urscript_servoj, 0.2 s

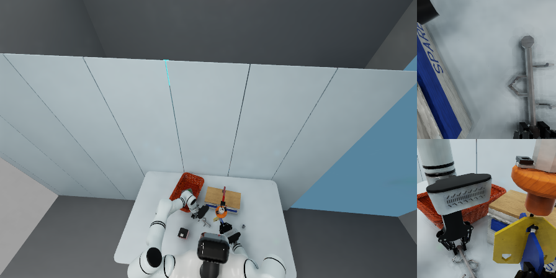R joints -43 118 -135 -110 -157 -14 -214, 277 -81 149, 77 38 -52, 44 -90 0, 5. L joints -67 -104 157 40 -90 -50 86, 360 102 16, 2 -10 -100, -83 56 -7, 19. Camera -67 14 1340, 68 2 -73, 5 -100 2
servoj([-0.7477, 2.0519, -2.3487, -1.9220, -2.7382, -0.2369, -3.7304]) # right
rq_move(235) # right
servoj([-1.1668, -1.8238, 2.7316, 0.7008, -1.5739, -0.8764, 1.5042]) # left
rq_move(178) # left

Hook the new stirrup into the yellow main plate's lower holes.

servoj([-0.7527, 2.0544, -2.3477, -1.9240, -2.7402, -0.2416, -3.7311]) # right
rq_move(255) # right
servoj([-1.1692, -1.8134, 2.7326, 0.7142, -1.5717, -0.8781, 1.4960]) # left
rq_move(255) # left
